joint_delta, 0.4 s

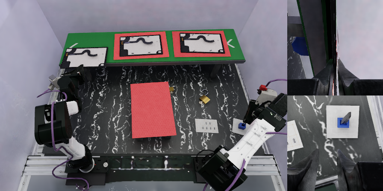R joints -49 51 50 -54 -18 -24, 168 -435 172, 59 -21 -78, -33 -94 0, 22. L joints 13 92 34 55 3 -90, 451 356 202, 99 16 -6, 6 1 100, 4. Camera -176 12 952, 51 2 -86, 0 -100 -3

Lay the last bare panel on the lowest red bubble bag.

R500499500500500500501 L457411538398597500496
